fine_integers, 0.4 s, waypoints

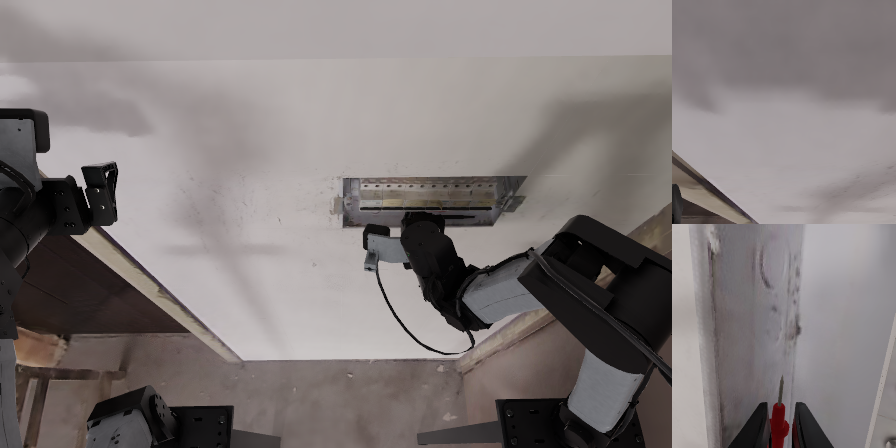R 356 -98 18, 89 9 -45, 45 6 89, 13. L 278 355 309, 84 0 -54, -1 -100 -1, 98. Camera -23 42 790, 42 0 -91, -2 -100 -1
35583,-9823,1800,14676,16443,9982,1275,27766,35542,30941,-27501,128,-15096,9820

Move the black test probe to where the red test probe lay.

32691,-10748,3330,15123,16737,9667,1156,27766,35540,30941,-27491,143,-15108,9820
